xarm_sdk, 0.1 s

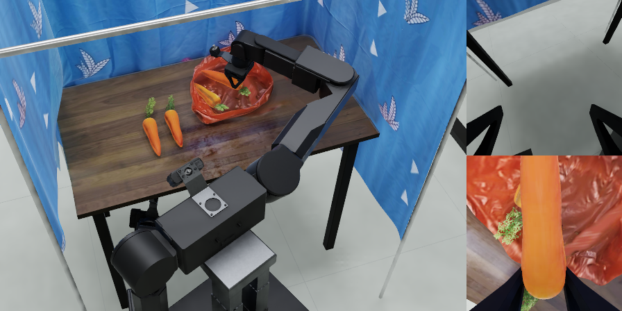R 526 -442 124, 14 3 -99, 40 -92 3, 40. L 494 -43 -226, 64 -55 -53, -71 -69 -13, 99. Base. Camera -551 496 1400, 50 -43 -76, -65 -76 0
right.set_servo_cartesian([525.8, -441.9, 124.5, 178.3, -7.8, 23.8])
right.set_gripper_position(338)
left.set_servo_cartesian([493.9, -43.2, -225.7, -166.3, -56.9, -57.1])
left.set_gripper_position(841)
base.move(0.0, 0.0, 0.0)

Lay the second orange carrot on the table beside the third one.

right.set_servo_cartesian([523.4, -441.8, 127.9, 178.6, -7.4, 24.8])
right.set_gripper_position(0)
left.set_servo_cartesian([494.2, -43.2, -225.5, -166.2, -57.0, -57.1])
